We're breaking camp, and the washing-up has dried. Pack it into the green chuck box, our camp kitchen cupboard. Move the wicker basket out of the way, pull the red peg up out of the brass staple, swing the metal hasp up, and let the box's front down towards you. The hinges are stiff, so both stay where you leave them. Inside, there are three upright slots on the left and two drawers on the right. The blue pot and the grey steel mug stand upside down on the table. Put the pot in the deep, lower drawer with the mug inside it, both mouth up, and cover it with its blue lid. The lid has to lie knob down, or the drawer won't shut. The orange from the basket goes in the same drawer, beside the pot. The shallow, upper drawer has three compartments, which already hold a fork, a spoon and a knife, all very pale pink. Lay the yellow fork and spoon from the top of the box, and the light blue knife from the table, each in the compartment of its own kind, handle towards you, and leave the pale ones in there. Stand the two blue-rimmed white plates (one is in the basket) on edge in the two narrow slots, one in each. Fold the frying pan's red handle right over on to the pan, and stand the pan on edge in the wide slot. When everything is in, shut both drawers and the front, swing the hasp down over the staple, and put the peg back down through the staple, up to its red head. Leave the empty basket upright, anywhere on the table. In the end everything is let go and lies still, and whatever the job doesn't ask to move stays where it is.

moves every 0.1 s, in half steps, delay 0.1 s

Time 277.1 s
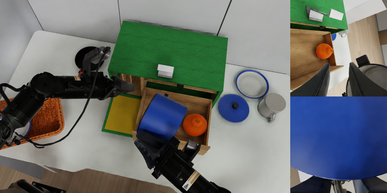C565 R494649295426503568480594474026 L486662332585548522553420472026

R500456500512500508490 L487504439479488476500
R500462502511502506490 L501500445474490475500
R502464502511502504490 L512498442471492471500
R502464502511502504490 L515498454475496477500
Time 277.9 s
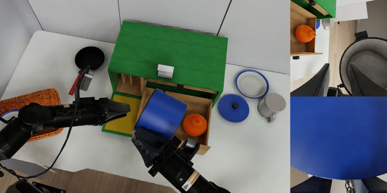C565 R493644294426496568476595478026 L485662316592533521534406498026

L508502472481504490500
L507502474483504489500
L506504472481506490500
L506502472481506490500
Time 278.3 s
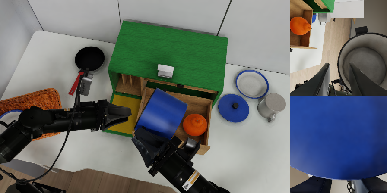C565 R493643294427496568475595479026 L486662314594529519529404506026

L508502470484508491500
L508502468484508491500
L506502472486506493500
L505502476489506494500
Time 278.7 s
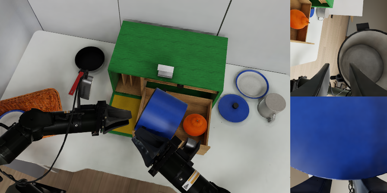C565 R494643294427496568475594478026 L487663311595527516525404512026

L506500480491506496500
L505500483493506497500
L505502483493506497500
L505502485495506497500
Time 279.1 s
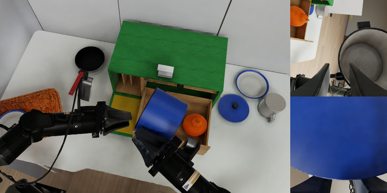C565 R494643294427496568475594479026 L487663310595526515524404514026

L503502487495504497500
L502500491
L501500496
hold
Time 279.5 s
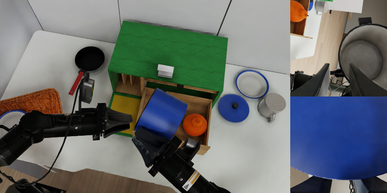C565 R494643294427496568475594478026 L487663309596525513523404516026

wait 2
L516504501500504502500
L531506502499508504500
L529506504499506504500
L529504512
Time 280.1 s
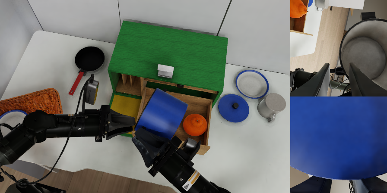C565 R494643294427496568475594478026 L490664307596526509524404516026

L528506515500500502500
L526506517
L520502518
L518500517
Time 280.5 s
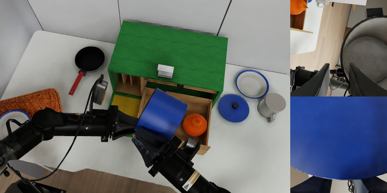C565 R494643294427496568475594478026 L494665307596527506526405517026

L517500515
L520500516
L522502516
L517502515
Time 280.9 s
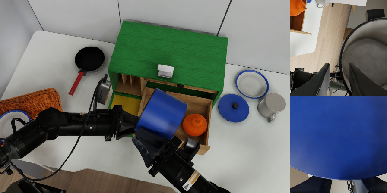C565 R494643294427497568476594478026 L496666307596527506526405517026

L511500514
L507498513
L507498513
L505498513
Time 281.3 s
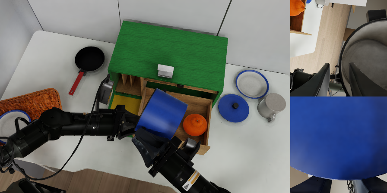C565 R494644294426497568476594478026 L497666308596527507526405517026

L505498513
L502498510
L502500508502498502474
L501500504500500500474
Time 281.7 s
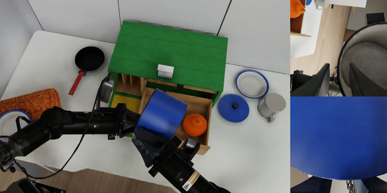C565 R494644294426497568476594478026 L498666309596527508525405516019

L500500502500500500487
R502498502495500507490 L500502498504502501493
R502496502494500509490 L498502498507502503494
R502496502494500509490 L498502498506502501494
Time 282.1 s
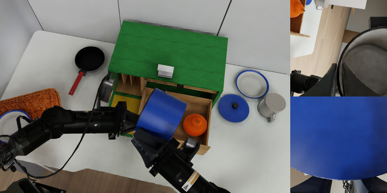C565 R493644294426497567480596481026 L498666309596527508525405519006

R502496502494500509490 L498502498506502501494
R503498504495500507490 L498502498506502501494
R502496502495500507490 L500502498506502501494
R500496502495500507490
